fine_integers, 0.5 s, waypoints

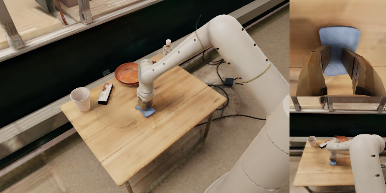R 612 23 17, 1 1 -100, 0 100 1, 64. Camera 20 542 952, 52 -45 -73, -65 -76 0
61156,2273,1707,37,31304,124,6390

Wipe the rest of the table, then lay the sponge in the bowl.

60677,-11156,1471,240,31393,-6,2482
